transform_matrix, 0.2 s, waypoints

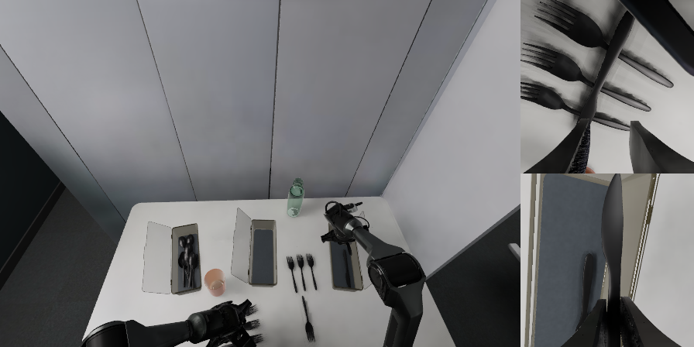R 384 -319 112, 7 -41 -91, -1 -91 41, 9. L 128 110 80, 13 2 -99, -71 70 -8, 26. Camera -62 36 976, 68 -4 -73, -5 -100 1
right matrix: 0.998 -0.009 0.069 0.384 0.020 -0.912 -0.409 -0.319 0.067 0.410 -0.910 0.112; gripper: 0.009
left matrix: -0.696 -0.706 0.135 0.128 -0.711 0.703 0.016 0.110 -0.106 -0.084 -0.991 0.080; gripper: 0.026

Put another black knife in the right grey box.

right matrix: 0.996 -0.069 0.048 0.386 -0.039 -0.886 -0.462 -0.323 0.074 0.458 -0.886 0.104; gripper: 0.000
left matrix: -0.902 -0.402 0.161 0.117 -0.397 0.916 0.061 0.090 -0.172 -0.009 -0.985 0.065; gripper: 0.027
